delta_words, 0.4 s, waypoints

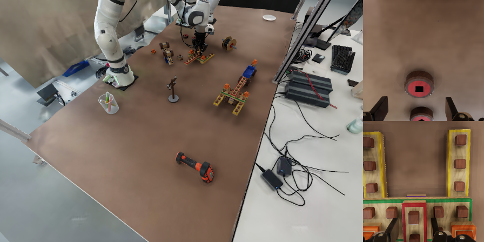R 131 711 1164, -2 100 -2, 74 0 -67, 46. L 134 696 1469, -36 91 20, -50 0 -87, 75. Camera 765, -1 83 56, 100 2 0

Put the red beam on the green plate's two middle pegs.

R right 2 up 14 away 1 tipaway 0 open 1 L right 0 close 1
